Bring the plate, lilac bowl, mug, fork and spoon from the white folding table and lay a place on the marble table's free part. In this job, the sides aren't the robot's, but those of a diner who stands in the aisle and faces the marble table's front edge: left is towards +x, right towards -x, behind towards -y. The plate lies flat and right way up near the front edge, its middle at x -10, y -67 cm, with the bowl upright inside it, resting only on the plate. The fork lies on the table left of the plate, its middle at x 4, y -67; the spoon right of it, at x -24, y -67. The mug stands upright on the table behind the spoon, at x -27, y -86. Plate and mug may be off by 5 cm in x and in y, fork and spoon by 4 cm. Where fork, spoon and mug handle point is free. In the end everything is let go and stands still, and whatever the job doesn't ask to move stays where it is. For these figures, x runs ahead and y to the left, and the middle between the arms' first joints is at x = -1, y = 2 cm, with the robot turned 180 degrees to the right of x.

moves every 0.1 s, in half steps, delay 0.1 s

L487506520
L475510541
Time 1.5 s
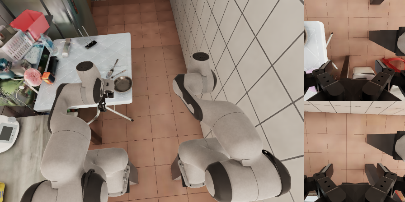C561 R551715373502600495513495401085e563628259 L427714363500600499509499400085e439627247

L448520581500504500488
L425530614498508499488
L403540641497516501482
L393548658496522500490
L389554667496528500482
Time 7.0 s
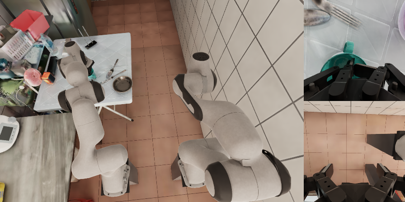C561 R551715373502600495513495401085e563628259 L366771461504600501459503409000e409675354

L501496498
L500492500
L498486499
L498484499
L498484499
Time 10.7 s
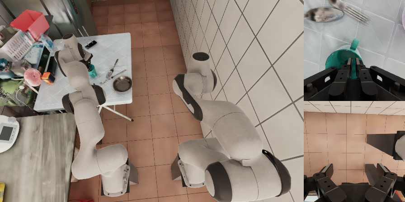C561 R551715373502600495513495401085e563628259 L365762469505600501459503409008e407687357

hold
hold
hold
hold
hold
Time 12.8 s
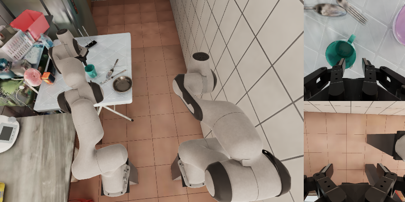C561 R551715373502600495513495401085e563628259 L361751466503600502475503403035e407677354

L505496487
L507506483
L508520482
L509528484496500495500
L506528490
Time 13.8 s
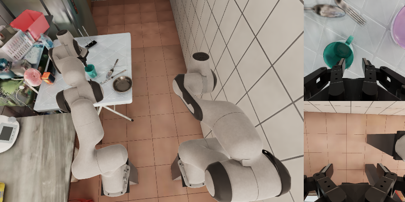C561 R551715373502600495513495401085e563628259 L362750464503600502476503403035e408673353

L500496504
L498498503
hold
hold
hold
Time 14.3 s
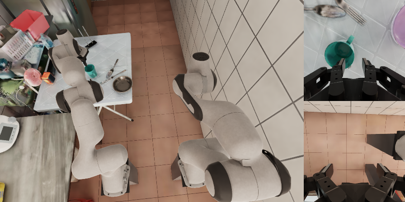C561 R551715373502600495513495401085e563628259 L362749464503600503475503403035e409673353

hold
L499504502
L499504502
L500504500
L500506500
L498504499
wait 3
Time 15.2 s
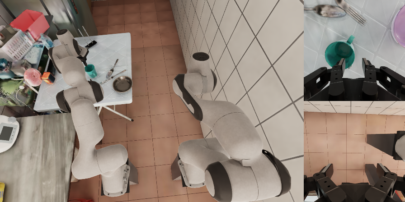C561 R551715373502600495513495401085e563628259 L362750465503600503475503403035e408673353

hold
hold
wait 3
L502526501
L502550501
L503576502
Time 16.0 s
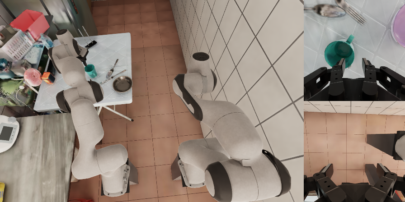C561 R551715373502600495513495401085e563628259 L362751464503600502475503403035e408674354

L503594506
L502586508
L505570507
L503544506
L503526506
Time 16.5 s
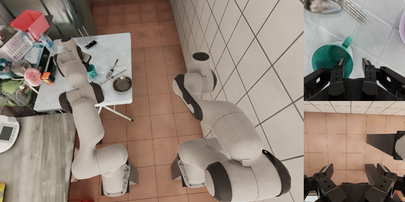C561 R551715373502600495513495401085e563628259 L362765464504600500475501403035e408680355

L503514506
L503510506
L503510506503500502495
L503510506503500502495
L503510506503500502488
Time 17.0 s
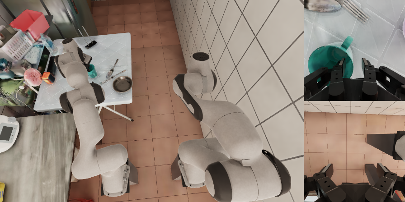C561 R551715373502600495513495401085e563628259 L362768464504600500475501403032e408681356

L503508506504500500491
L503506506504500500473
L502504508504500500479
L503504504503500502482
L502502501502500501492
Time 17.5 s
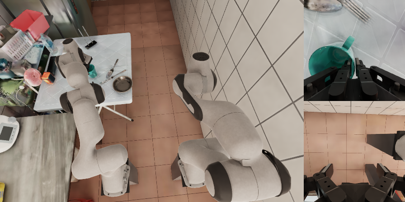C561 R551715373502600495513495401085e563628259 L362769465503600502475503403007e408682356

L503504495500500500495
L504504493500500500495
L504504493498500499495
L502504492
L502504492
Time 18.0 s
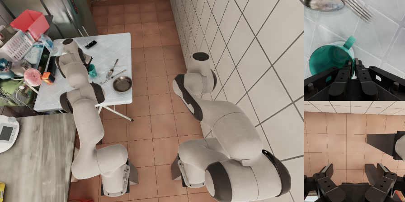C561 R551715373502600495513495401085e563628259 L362769466503600503475504403005e408681356

L504504493
L504504493
L504492493
L504480493
L504448493
L502416492
L501388494
L499370493
L498380492
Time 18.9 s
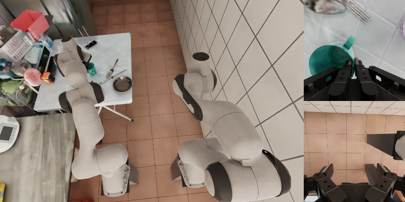C561 R551715373502600495513495401085e563628259 L363762466504600503475504403005e408678355

L497396494
L494424494
L492446493
L491462495
L491468495
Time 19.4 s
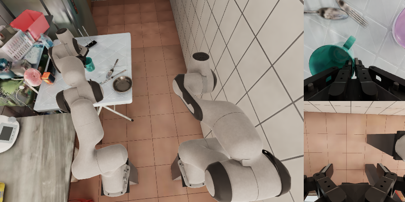C561 R551715373502600495513495401085e563628259 L363748465504600504474505403005e408673353

L493472496
L492472498
L492474498
L492474498
L492474498
L492474498
L491478500
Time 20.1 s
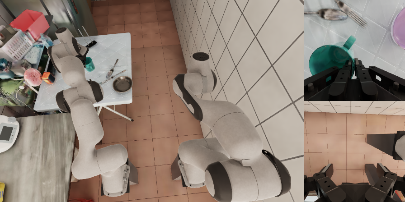C561 R551715373502600495513495401085e563628259 L364747465505600503474504403005e408673353

L491484500
L493494501
L497502501
L499506502
L501508503
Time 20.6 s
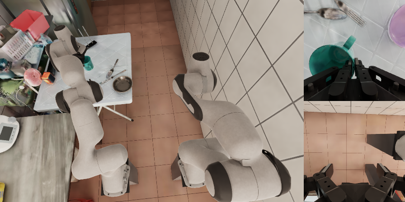C561 R551715373502600495513495401085e563628259 L362743465504600502475503403005e408673353

L501506503
L501504503
L501502503
hold
hold
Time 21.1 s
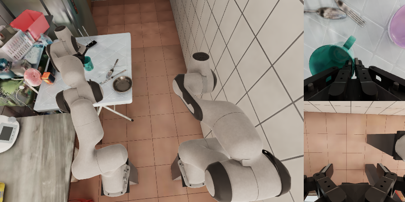C561 R551715373502600495513495401085e563628259 L362744465504600502475503403005e408673353

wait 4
L487498479502498501495
L473494455
L447490411500490500495
L428482366498484499495
L415476329498470499495
L413474307499460497495
